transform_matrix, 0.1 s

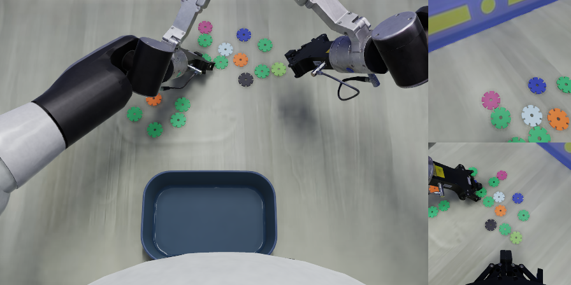R 534 -143 151, 42 42 -81, 71 -71 0, 0. L 607 36 13, 52 -28 -80, -47 -88 0, 0. Camera 145 -1 860, 30 0 -95, 0 -100 0
right matrix: 0.570 0.707 0.419 0.534 0.569 -0.707 0.419 -0.143 0.593 -0.001 -0.806 0.151; gripper: 0.000
left matrix: 0.707 -0.474 0.524 0.607 -0.382 -0.880 -0.282 0.036 0.595 -0.001 -0.803 0.013; gripper: 0.000

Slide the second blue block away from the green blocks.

right matrix: 0.570 0.707 0.419 0.534 0.569 -0.708 0.419 -0.143 0.592 0.000 -0.806 0.151
left matrix: 0.715 -0.474 0.514 0.595 -0.387 -0.880 -0.275 0.050 0.582 -0.002 -0.813 0.004
